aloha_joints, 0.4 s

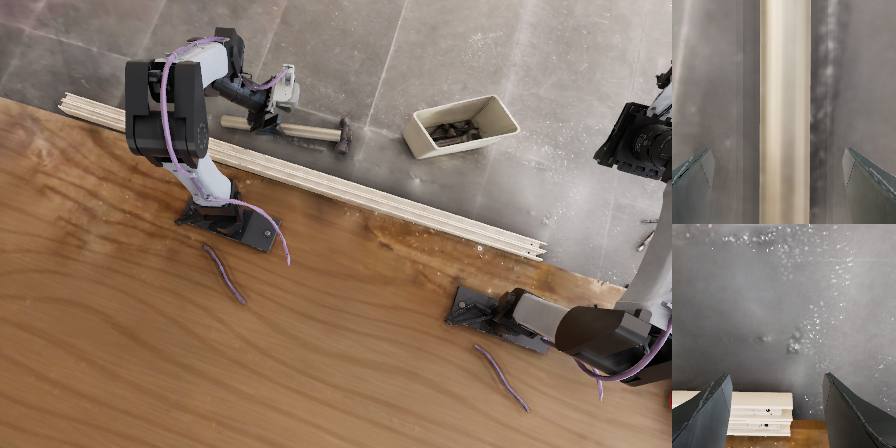R joints -7 79 84 -63 -6 -9, 308 -337 229, 54 3 -84, 6 -100 0, 42. L joints 17 94 48 -51 49 98, 253 277 31, 15 -75 -65, -98 -21 1, 60. Camera -110 22 920, 20 7 -98, 34 -94 0
[0.299, 1.647, 0.840, -0.889, 0.861, 1.718, 0.69, -0.124, 1.377, 1.462, -1.092, -0.096, -0.155, 0.48]

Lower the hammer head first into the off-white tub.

[0.312, 1.744, 0.784, -0.762, 0.826, 1.756, 0.20, -0.124, 1.377, 1.462, -1.092, -0.096, -0.155, 0.48]
